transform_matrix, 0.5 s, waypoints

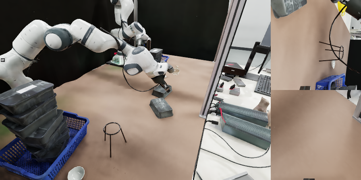R 740 -50 151, 42 44 -80, 72 -69 0, 0. L 415 149 270, 37 -82 -43, 17 -39 90, 0. Camera 948 -853 630, -42 75 -51, 87 49 0
right matrix: 0.549 0.725 0.416 0.740 0.579 -0.689 0.436 -0.050 0.602 0.002 -0.798 0.151; gripper: 0.000
left matrix: 0.913 0.173 0.371 0.415 0.409 -0.393 -0.824 0.149 0.003 0.903 -0.429 0.270; gripper: 0.000

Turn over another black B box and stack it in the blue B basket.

right matrix: 0.551 0.724 0.415 0.744 0.578 -0.690 0.436 -0.048 0.602 0.000 -0.799 0.147
left matrix: 0.912 0.174 0.371 0.415 0.409 -0.394 -0.823 0.149 0.003 0.903 -0.430 0.270
